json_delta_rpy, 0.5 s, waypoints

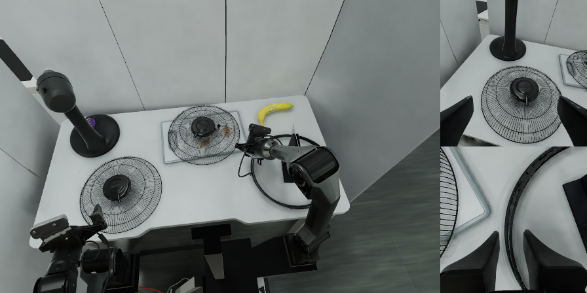R 355 -212 70, 40 -18 -90, -40 -92 0, 26. L 104 344 254, 86 18 -49, 25 -97 7, 100. Camera -145 -38 940, 53 -3 -85, -10 -99 -2

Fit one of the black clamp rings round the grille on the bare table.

{"right": {"position": {"x": -1.9, "y": 3.5, "z": -40.8}, "rotation": {"roll": 0.5, "pitch": -0.1, "yaw": -0.6}}, "left": {"position": {"x": 0.0, "y": 0.0, "z": 0.1}}}
